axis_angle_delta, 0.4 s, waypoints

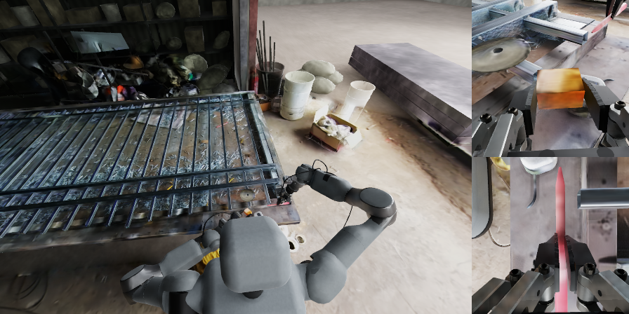R 470 -247 100, 0 34 -94, 100 1 1, 9. L 435 -50 92, 62 -69 -37, -75 -67 0, 40. Camera -120 38 1153, 70 -4 -71, -9 -100 -3

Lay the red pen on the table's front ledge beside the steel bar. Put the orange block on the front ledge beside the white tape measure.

right position: -1.7 0.0 -4.2; rotation: -0.31 0.72 -0.62 0.4; gripper: 0.0
left position: -0.6 0.6 -4.1; rotation: 0.33 0.40 -0.86 1.1; gripper: 2.8
